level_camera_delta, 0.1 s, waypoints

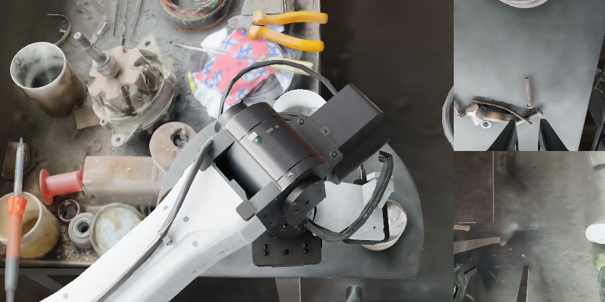R 278 599 265, 1 89 47, 100 1 -5, 98. L -11 670 207, 1 99 11, 1 11 -99, 17. Camera 905, -10 91 41, 99 11 0

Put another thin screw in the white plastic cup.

R500500500500500500500 L511506498498491500501
